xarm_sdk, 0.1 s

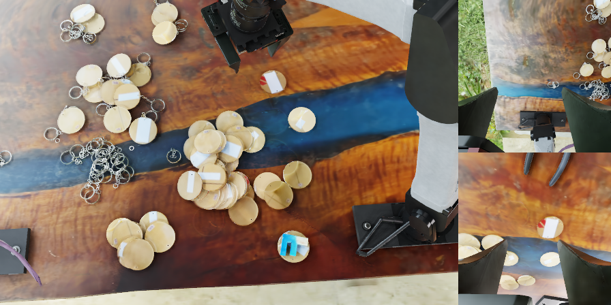R 300 -120 79, 23 5 -97, 39 -92 5, 67. L 278 426 313, 51 2 -86, 1 -100 -2, 87. Camera -104 -51 715, 34 -3 -94, -7 -100 0
right.set_servo_cartesian([300.0, -119.7, 78.7, 177.2, -13.6, 23.9])
right.set_gripper_position(658)
left.set_servo_cartesian([278.4, 426.3, 312.5, -179.0, -31.0, 0.3])
left.set_gripper_position(850)

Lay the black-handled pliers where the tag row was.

right.set_servo_cartesian([384.5, -111.9, 85.3, 178.3, -18.7, 7.6])
right.set_gripper_position(662)
left.set_servo_cartesian([278.4, 426.2, 312.7, -179.0, -31.0, 0.3])
